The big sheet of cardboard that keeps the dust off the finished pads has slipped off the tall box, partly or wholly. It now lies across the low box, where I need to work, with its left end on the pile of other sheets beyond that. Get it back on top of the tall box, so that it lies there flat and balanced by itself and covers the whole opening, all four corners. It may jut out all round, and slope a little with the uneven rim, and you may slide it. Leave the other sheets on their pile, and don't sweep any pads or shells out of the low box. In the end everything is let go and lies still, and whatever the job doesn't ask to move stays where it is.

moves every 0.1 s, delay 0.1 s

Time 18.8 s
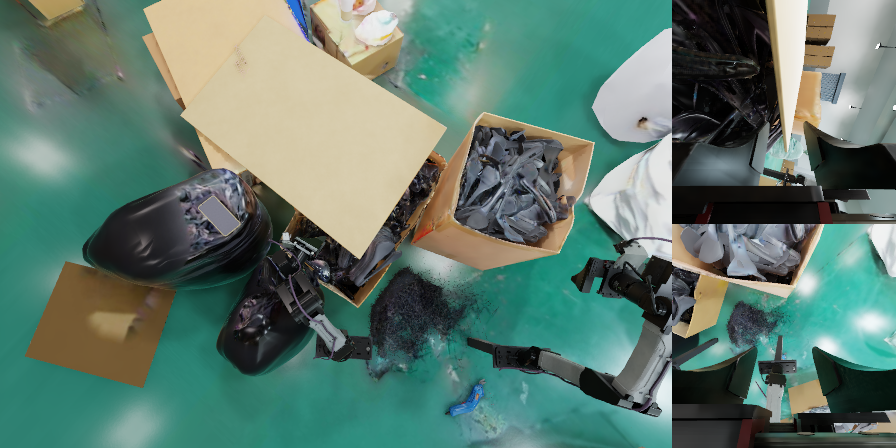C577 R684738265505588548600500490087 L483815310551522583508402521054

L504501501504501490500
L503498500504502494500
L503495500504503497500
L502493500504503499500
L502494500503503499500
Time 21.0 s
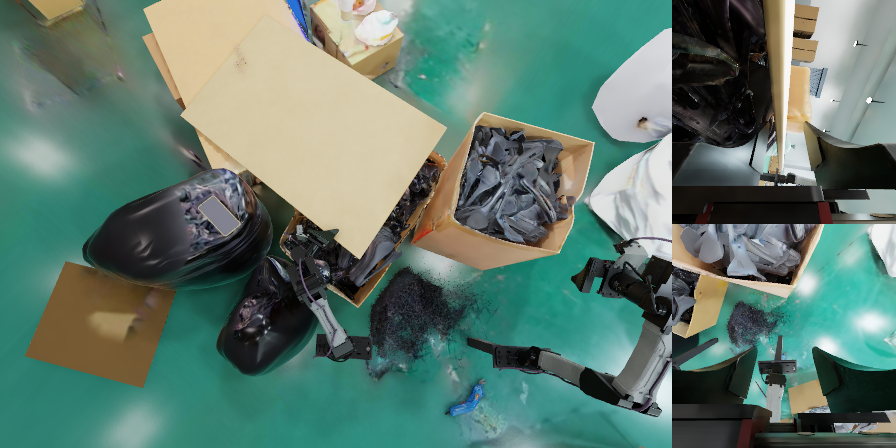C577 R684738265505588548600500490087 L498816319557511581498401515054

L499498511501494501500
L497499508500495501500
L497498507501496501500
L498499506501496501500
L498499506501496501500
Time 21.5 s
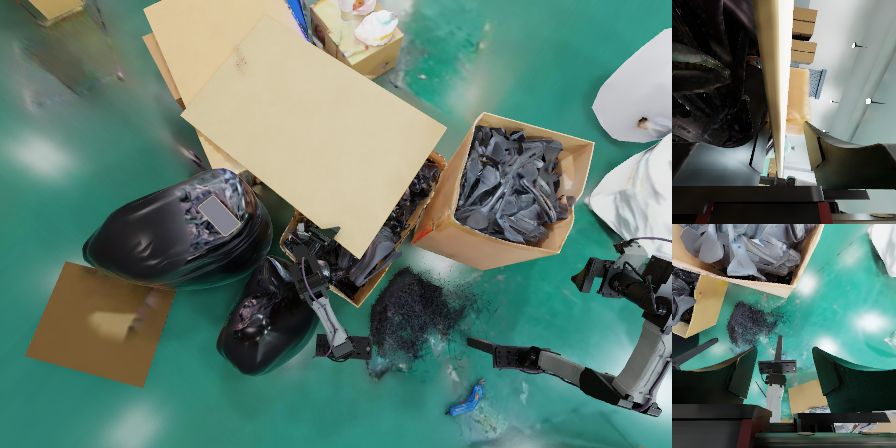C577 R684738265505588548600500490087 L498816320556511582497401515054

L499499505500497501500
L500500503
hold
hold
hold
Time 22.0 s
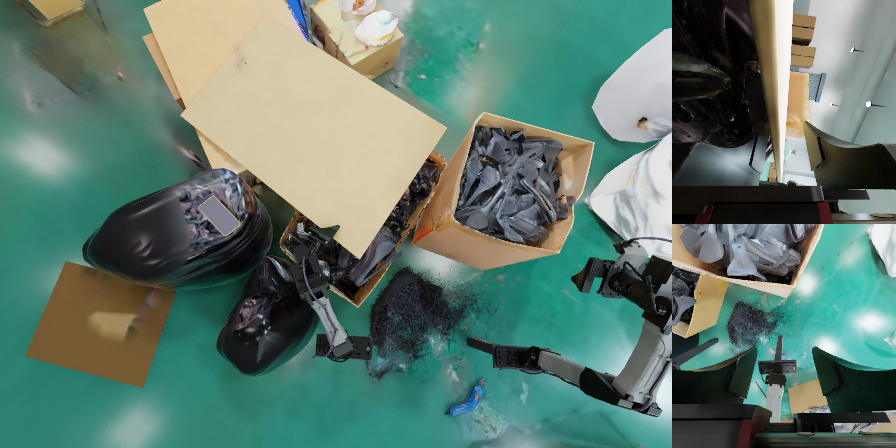C577 R684738265505588548600500490087 L498816321553512584498401515054

hold
hold
L500499500500500500460
L500499500500500500460
L500499500500500500463
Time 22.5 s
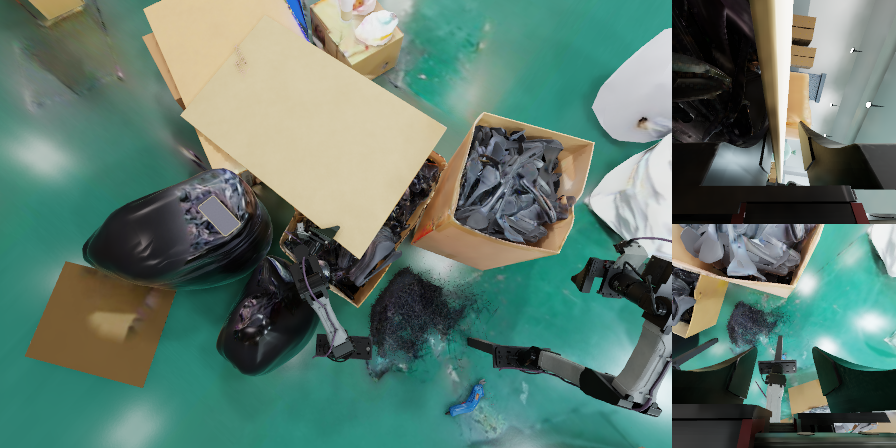C577 R684738265505588548600500490087 L498816321553512584498401516013

L500497500501500500485
L500497500501500499491
L500496500500500498491
L500497500500500498491
L500497500
L500497500
L500497500
L500497500
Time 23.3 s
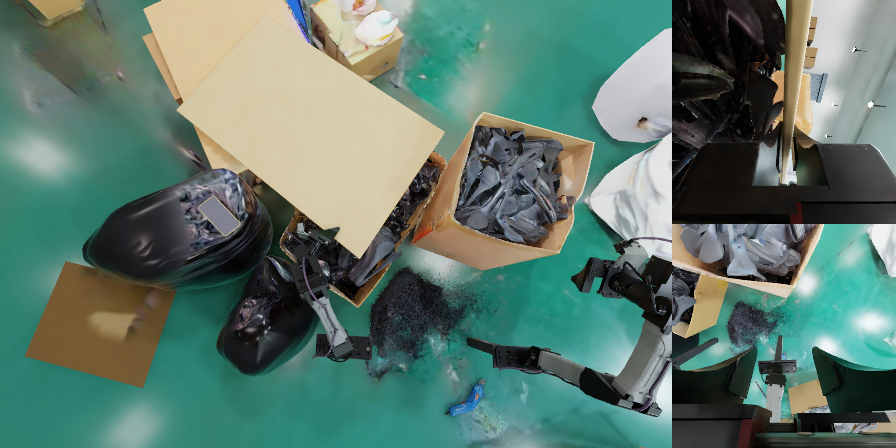C577 R684738265505588548600500490087 L498816321553512584499401515011

L500490500
L500484500499500497491
L501468500499500495491
L502452500499500492491
L504439501498499490491
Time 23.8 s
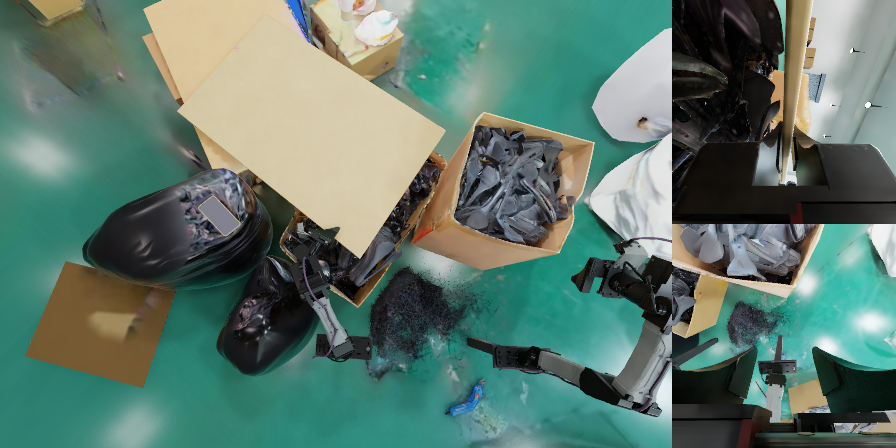C577 R684738265505588548600500490087 L498812321553511584495401515011

L506435503499499490491
L509437503498499491491
L511441502496499492491
L513443501495499493492
L514444502494498493492
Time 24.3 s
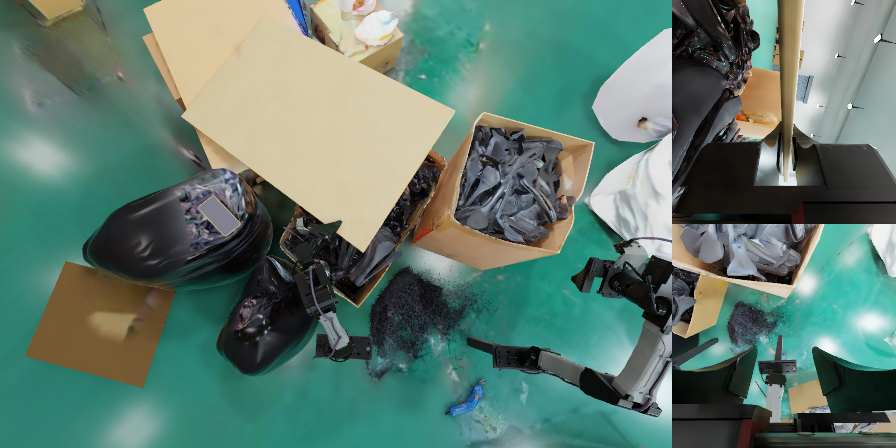C577 R684738265505588548600500490087 L502789322553505584485402515010

L512447504494496493492
L511449505493495494492
L510458506493495495492
L507465506494495496492
L501479506494495497492
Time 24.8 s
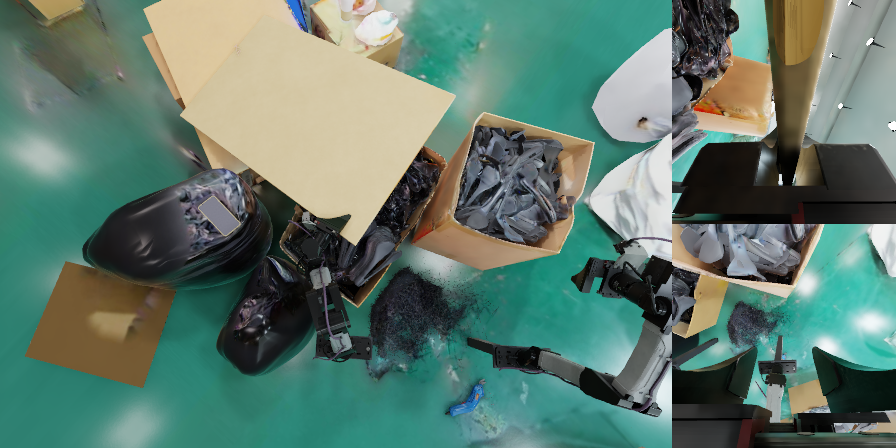C577 R684738265505588548600500490087 L509771323554504584479404518010

L497487506495495498492
L495491505496496498492
L494492505496496498492
L494492505496496498492
L494492505496496498492
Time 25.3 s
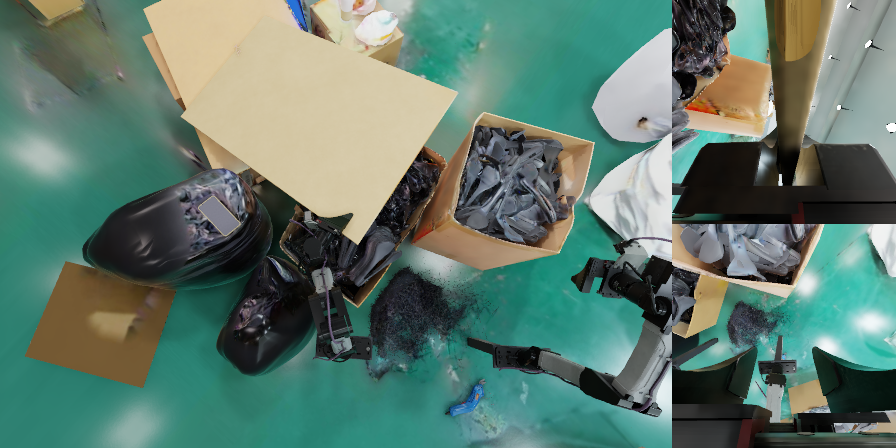C577 R684738265505588548600500490087 L509769323554504584478404518010

L494494505496496498492
L494497505496496499492
L495502504496496499492
L495504504497496500492
L495506503497497500492
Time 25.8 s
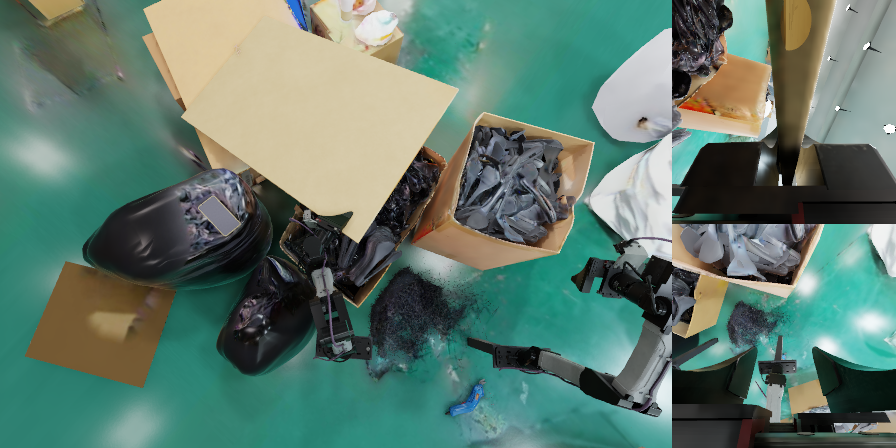C577 R684738265505588548600500490087 L510766324553504585477405519010

L496506503497497500492
L496507502497498500492
L496506502498498500492
L496506502498498500492
L496505502
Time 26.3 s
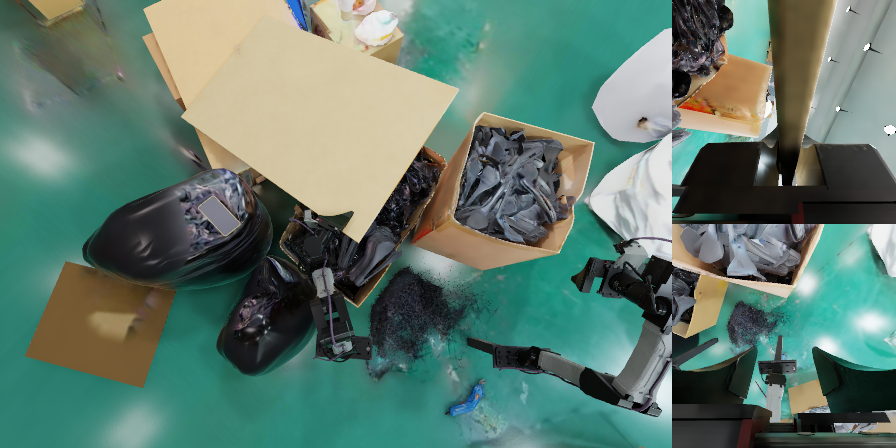C577 R684738265505588548600500490087 L510767324553505585478405520010

L496505502
L496504502
L496503502
L497503502
L497503502
L497503502
L497503502
L497502502
L497502502
L497502501
L497502501
L498502501
L498502501
L498502501
L498502501
L498502501
L499502501
L499502501
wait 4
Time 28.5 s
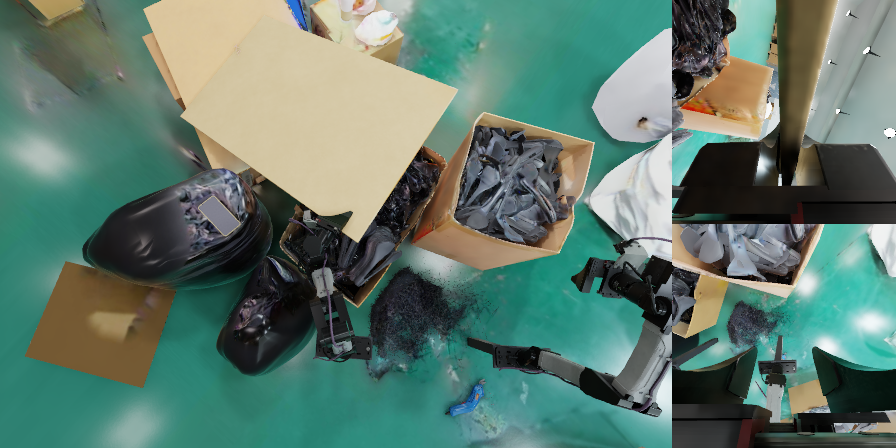C577 R684738265505588548600500490087 L509768324552506585477405521010

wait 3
L501499499
L506496496
L511493492
L515490489500501499491
L518489487
L520487485
L521485483502503499491
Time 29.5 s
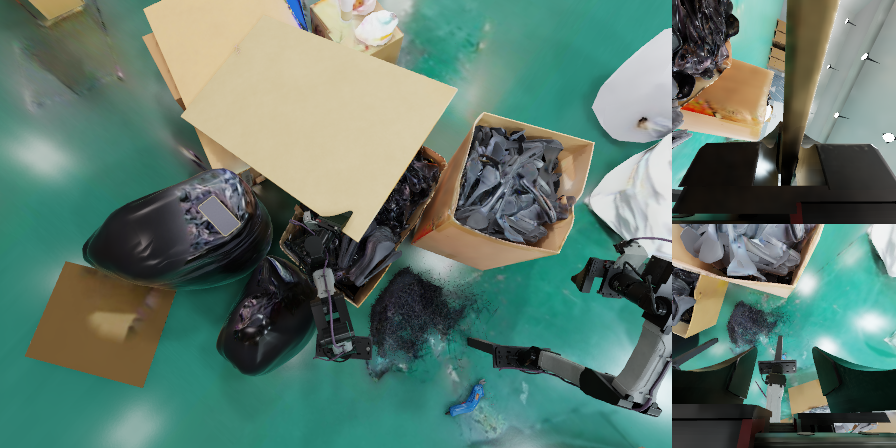C577 R684738265505588548600500490087 L509769325548509587475406523011

L523483482503505500491
L524483481503505500490
L524482480503506500490
L525483480503506500490
L523484481503507500490
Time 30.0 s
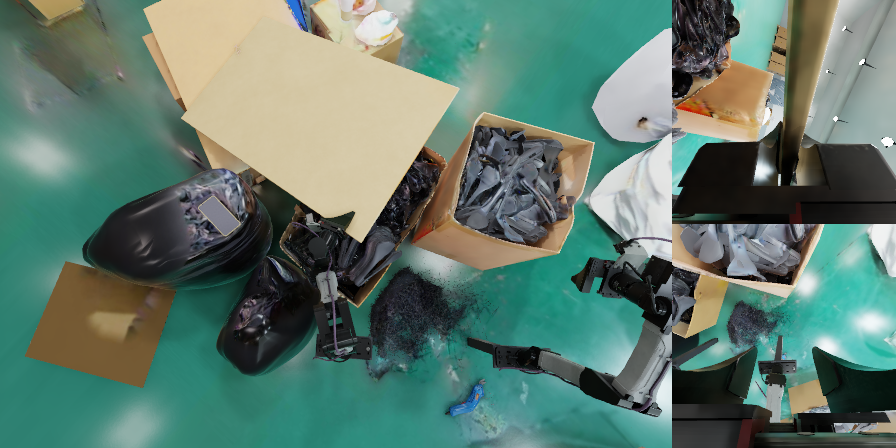C577 R684738265505588548600500490087 L511766323546509588474406523011

L521486482504507500490
L519487483504507500490
L519488483504507500490
L519487483504507500490
L519487483504507500490
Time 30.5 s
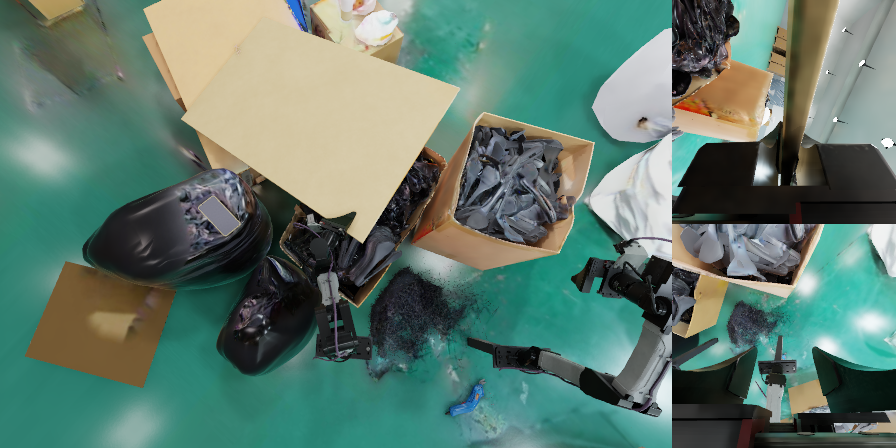C577 R684738265505588548600500490087 L512766323546510589474406523011

L516488486504507500490
L513489490504507500490
L512491492504507500490
L512492492504507501490
L511493493504507501490
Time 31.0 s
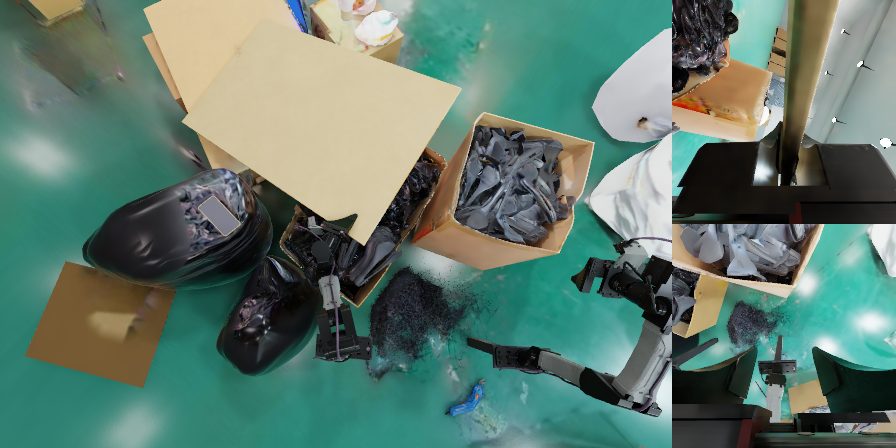C577 R684738265505588548600500490087 L513765321545509589473406523011

L510493494504506501490
L510493494504506501490
L509493494504506501490
L509493494504506501490
L509494495504506501490
L508494495504506501490
L507494495503505501491
L505496497502503501491
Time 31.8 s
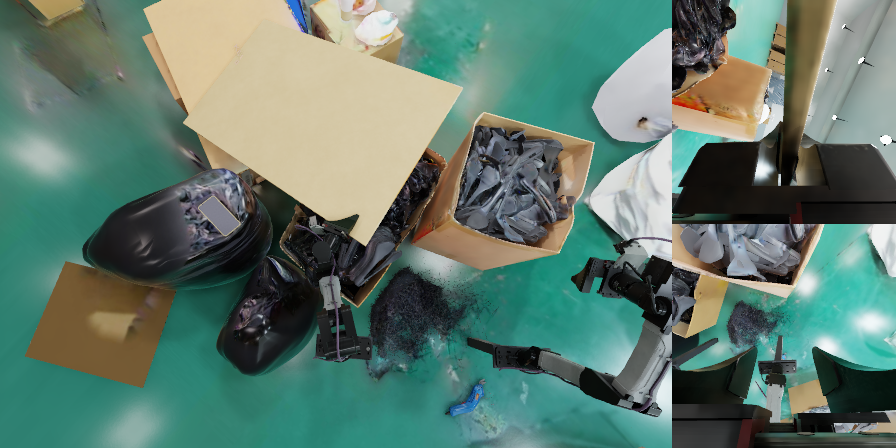C577 R684738265505588548600500490087 L515764320548508587474406522011

L503497498
L501498500
hold
hold
L498500501
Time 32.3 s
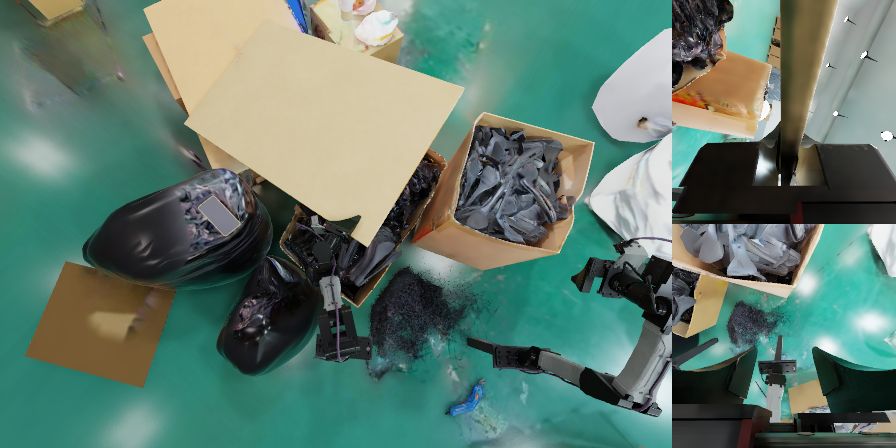C577 R684738265505588548600500490087 L516763319550507586475406522011

L498500501
L498500501
L498500502
L498500501
L498500501
L498500501
L505498506
L511496511500498500491
L526492521500495500491
L536488530500493499491
L544485537500490498491
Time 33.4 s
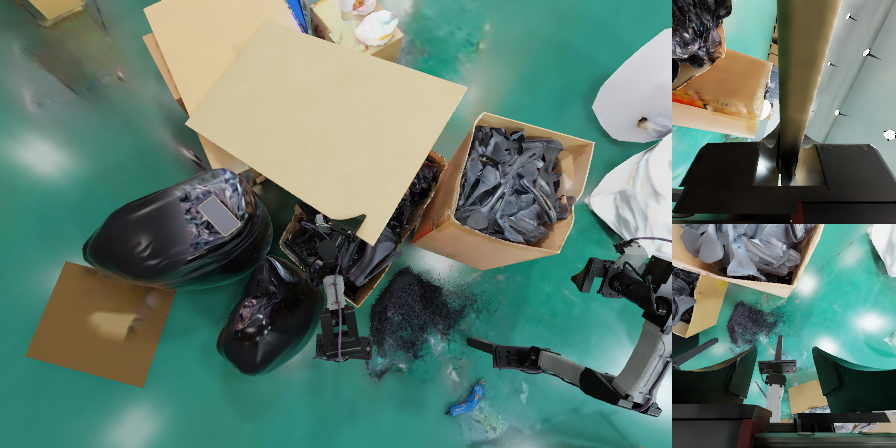C577 R684738265505588548600500490087 L527760323551506586476405521010

L545487541498487498491
L546492541497484498492
L548493539497483498492
L549495534498483497492
L549495530498483497492
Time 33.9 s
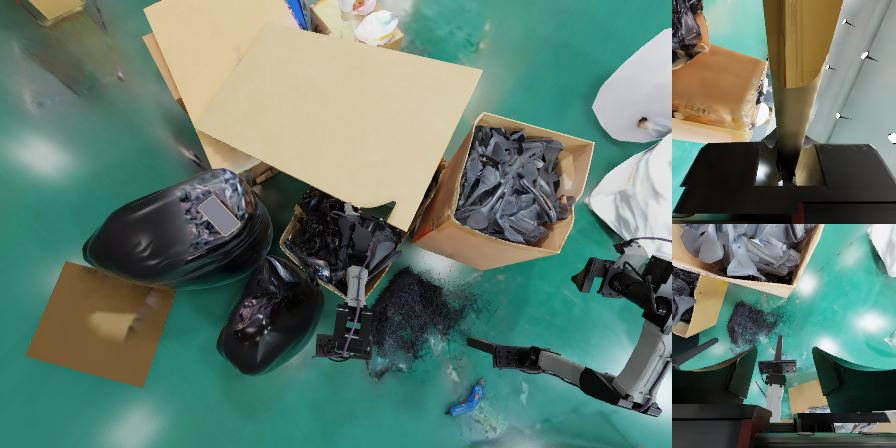C577 R684738265505588548600500490087 L550756331546507589476405520010

L549496524499483496492
L549495519499483496492
L548496511499483496492
L548496506500483496492
L546499499500483496492
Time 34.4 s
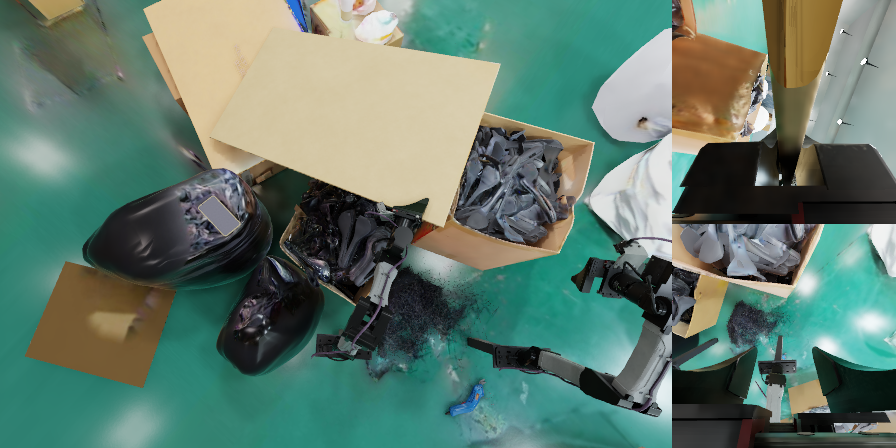C577 R684738265505588548600500490087 L577755330540509591476405520010

L544500496501483496492
L541502491501483496492
L538502488502483496492
L536502484502484496492
L534502481503484495492
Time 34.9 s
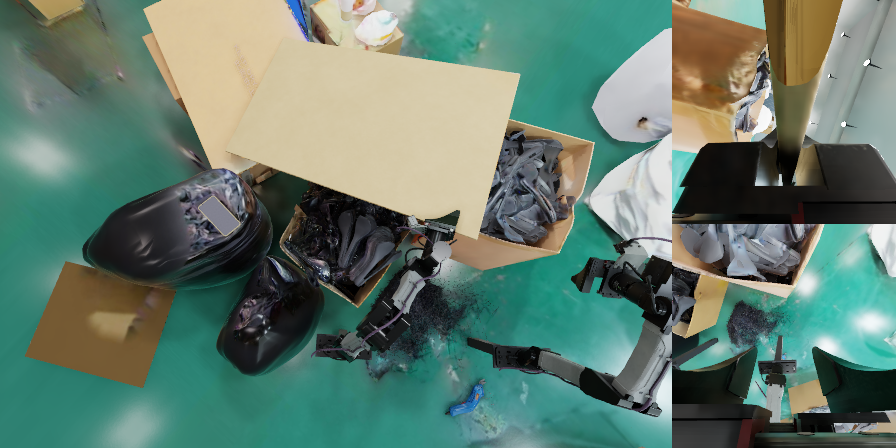C577 R684738265505588548600500490087 L604759317537511592478404520010

L532502478503484495492
L531503476503484495492
L525501480504485494492
L519501485504485494492
L510503493504486496491
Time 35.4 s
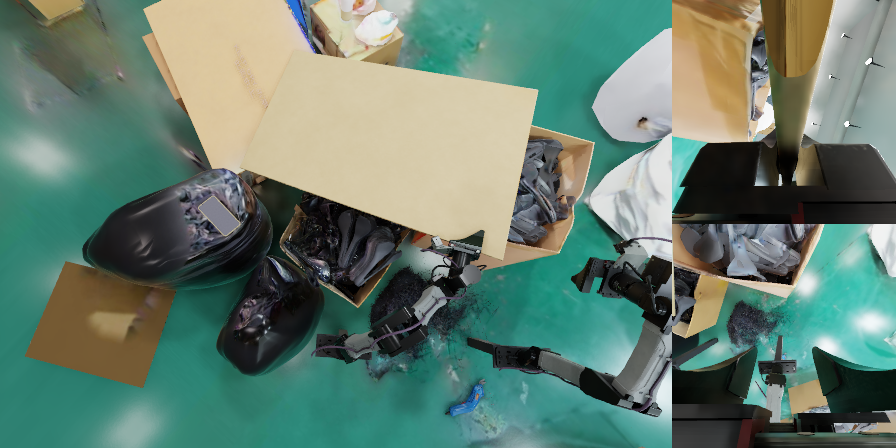C577 R684738265505588548600500490087 L621761302535509593477404518010

L504504499503487497492
L497503506503487498491
L494502511503488498491
L493503513502488498491
L492503514502488498491
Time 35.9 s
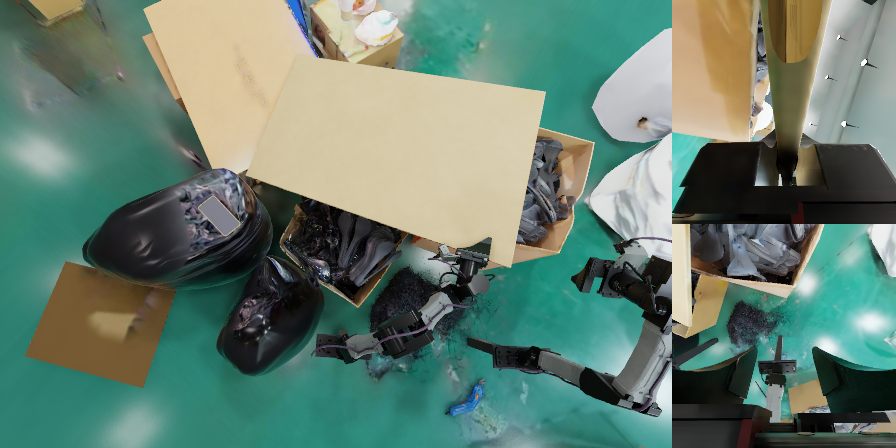C577 R684738265505588548600500490087 L623761299534508594476404517010

L492502514502488498491
L492502514502489498491
L491502513502489499491
L488500512502490499491
L487498511502491499491
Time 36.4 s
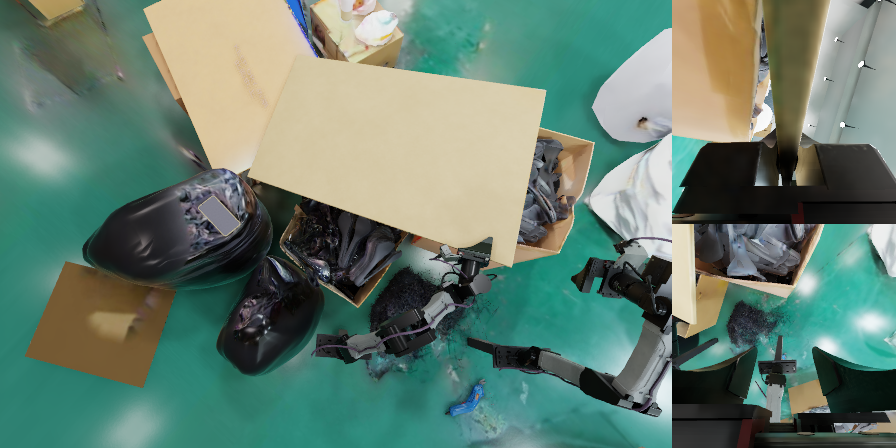C577 R684738265505588548600500490087 L625763300532507595475405516010

L486497511501491499491
L489497508501493500492
L490497508501494499492
L491498508501495500492
L492498507501495500492
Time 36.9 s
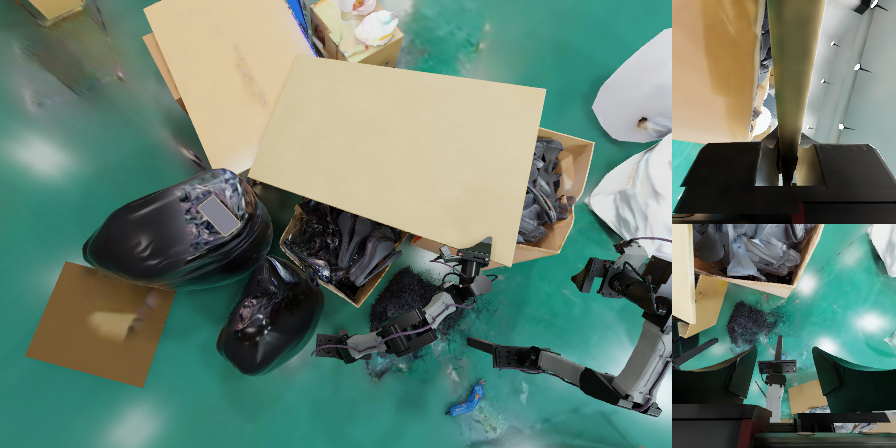C577 R684738265505588548600500490087 L624762300528506596474405514010

L493499506500497500492
L495499505
L497500504
L498500503
L498500503
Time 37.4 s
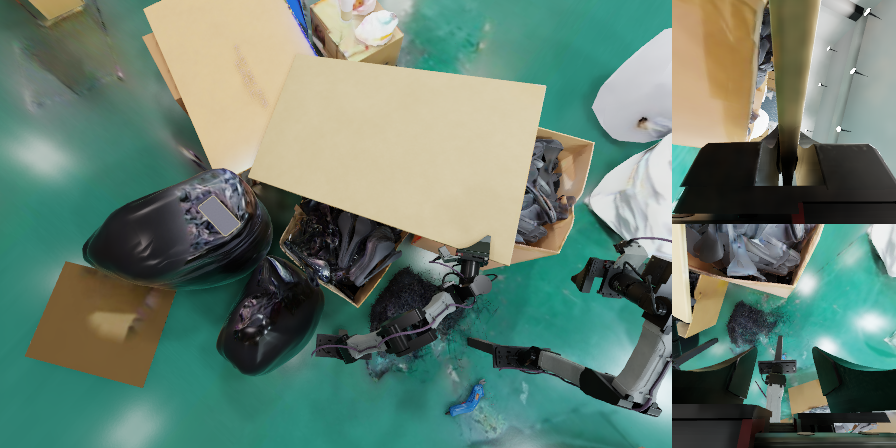C577 R684738265505588548600500490087 L623762301526506596472405513010

hold
hold
hold
L502500498
L502500497
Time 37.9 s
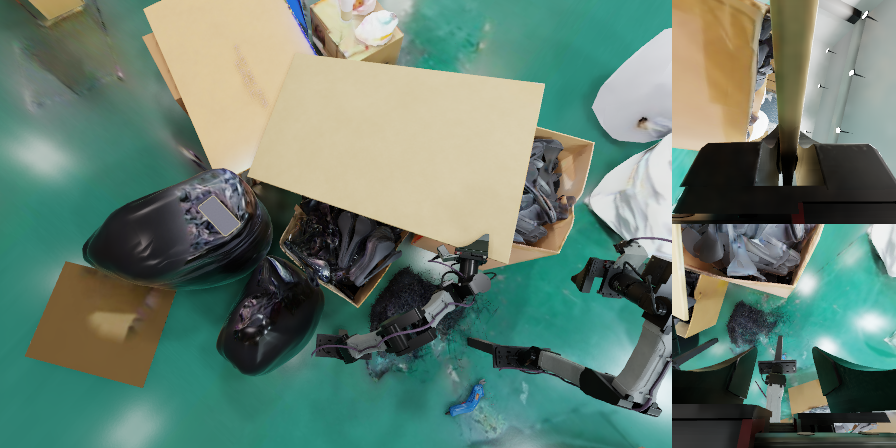C577 R684738265505588548600500490087 L622762302524506597472405513010

L502500497
L502500497
L502500497
R498499502501500501487 L502500498500501501540
R496498505502500503487 L502500498500501501540
R492497510506502507491 L503500497500501501535
R488496515509503512500 L505506495499503502507
R483496520513505519500 L499505486499505500500
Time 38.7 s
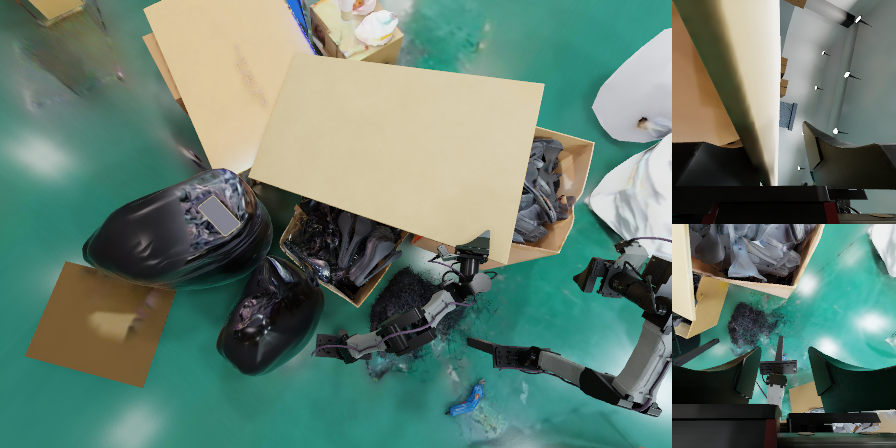C577 R683738266503587550599503489074 L621759303522503598470405510053

R480496522516508525500 L493503479500507498500
R479494522518510529500 L470510475499508499500
R477491523521511531500 L452515477498509500500
R476489524522511531500 L441520485498510501500
R476488525522511531500 L437522497498509500500
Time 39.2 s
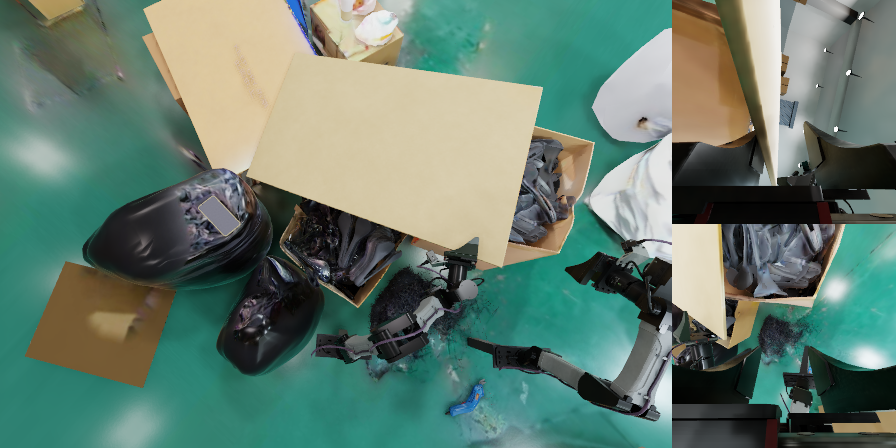C577 R677742272484576564589538476074 L604763297527505596472405513054

R476487527522511530500 L435524507498508500500
R477486528521511529500 L436524510499509500500
R476486527521510527500 L440524511499510500500
R475484527521510526500 L442524511500510500500
R472485527521510524500 L444524511500511500500
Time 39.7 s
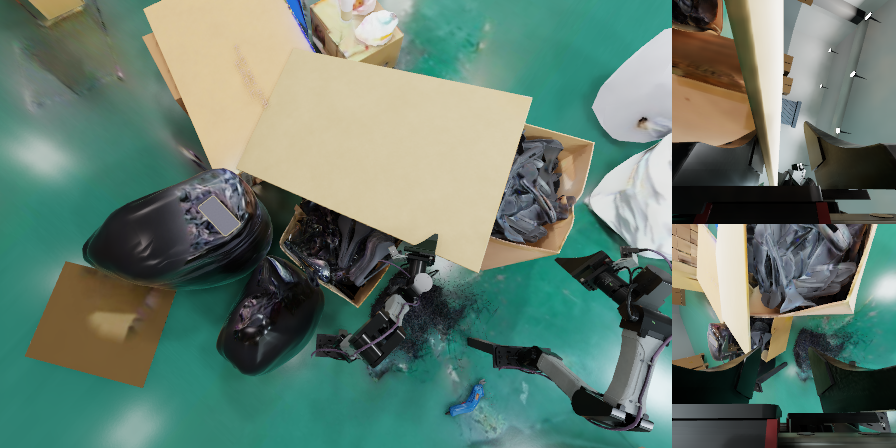C577 R671746278477560577570565471074 L576771304527508596473405515054

R468484527521509523500 L445525511500511501500
R466486526521508522500 L446526512500511501500
R467488525520509521500 L447528514500510501500
R467490524518509518500 L445533519500509501500
R466491523516509516500 L445537520499508501500
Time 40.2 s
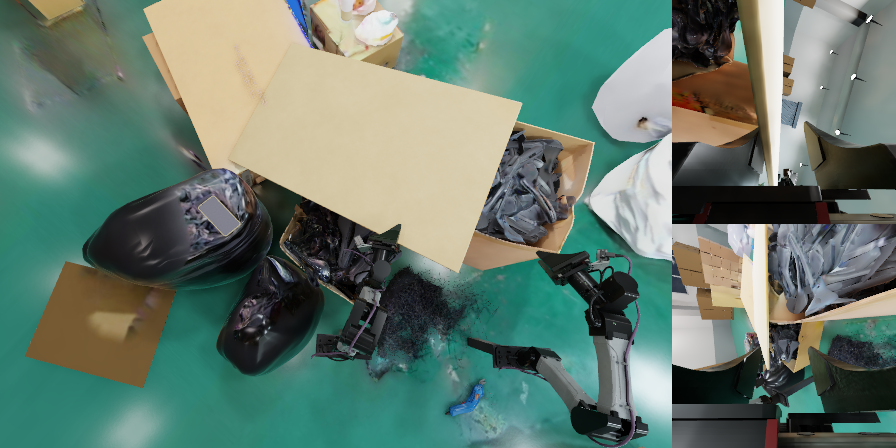C577 R656751284469542585548584476074 L546779315526508596473405516055

R468489522515508514500 L448540520498509501500
R471490520514508513500 L454540522497510501500
R476490518513507511500 L458541525496511501500
R477492517511507510500 L458544526495511500500
R479495516509506508500 L458548528493510499500
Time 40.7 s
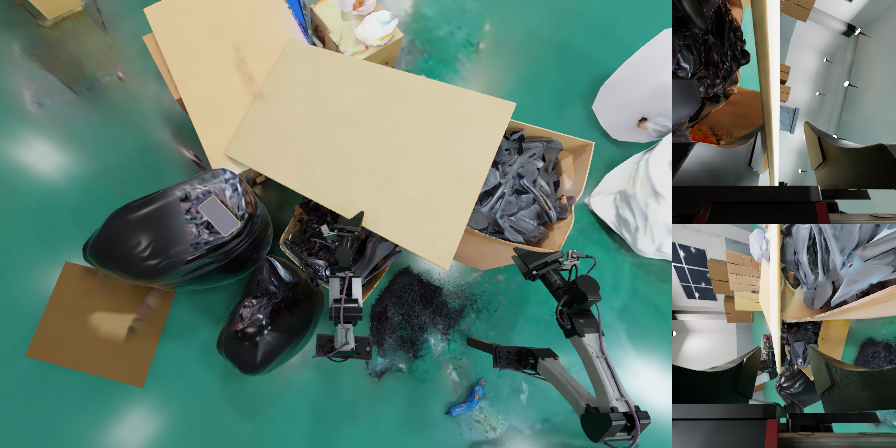C577 R640755288467530589534592482074 L513789332522506597472405512055

R481498515507505507500 L458550530493509499500
R484498513506505506500 L462550532492508499500
R486498512506504505500 L464551535491506498500
R488498509505503504500 L473547532491505498500
R490498508505503504500 L480544530492505498500
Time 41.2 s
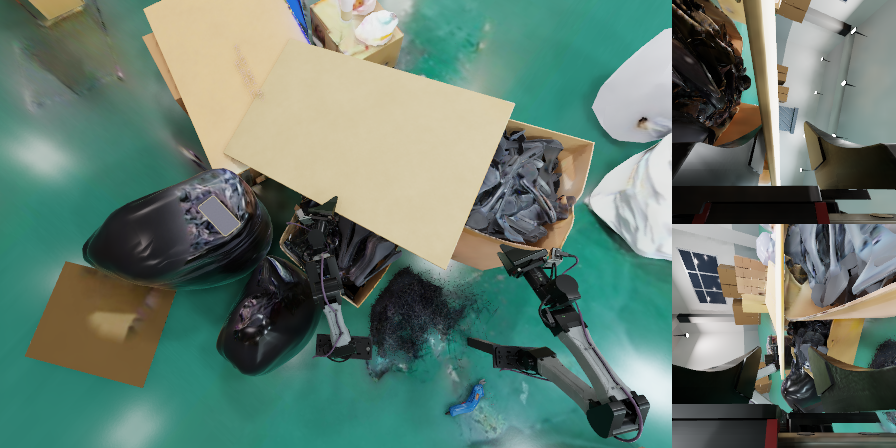C577 R632758291467527590530594483074 L494795348522503598473404509055

R492498506504502503500 L492539521492505498500
R494498505503502503500 L499536515492505497500
R497497504503502502500 L504534505491504497500
R498496504503502502500 L505532499491504497500
R499496503503501502500 L506532495491503497500
